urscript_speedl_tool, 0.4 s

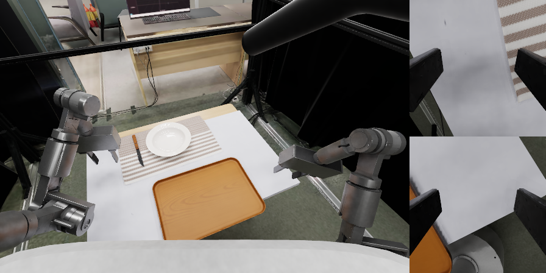R 307 635 406, -21 93 31, 95 27 -16, 69. L -397 641 470, -2 100 6, 99 2 13, 69. Base. Camera 708, 0 73 68, 100 0 0

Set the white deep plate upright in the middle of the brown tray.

speedl(in_tool([0.044, -0.240, 0.060, 0.40, -0.01, 0.32]), a=5) # right
rq_move(111) # right
speedl(in_tool([0.092, 0.056, -0.005, 0.02, 0.15, -0.22]), a=5) # left
rq_move(113) # left
set_base([0.000, 0.000, 0.000])
